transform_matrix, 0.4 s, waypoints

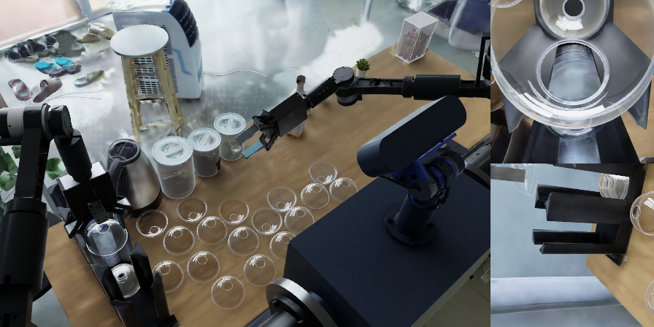R 500 -84 304, 12 94 -33, 15 -34 -93, 83. L 504 314 275, 1 2 -100, 6 100 2, 75. Camera -120 393 1114, 53 -42 -74, -62 -79 0
right matrix: 0.982 0.147 0.116 0.500 -0.060 -0.340 0.939 -0.084 0.178 -0.929 -0.325 0.304; gripper: 0.083
left matrix: -0.998 0.062 0.007 0.504 0.062 0.998 0.024 0.314 -0.006 0.024 -1.000 0.275; gripper: 0.075

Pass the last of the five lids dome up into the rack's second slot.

right matrix: 0.982 0.146 0.117 0.500 -0.061 -0.341 0.938 -0.086 0.176 -0.929 -0.326 0.304; gripper: 0.084
left matrix: -0.998 0.064 0.009 0.503 0.065 0.998 0.022 0.317 -0.007 0.022 -1.000 0.273
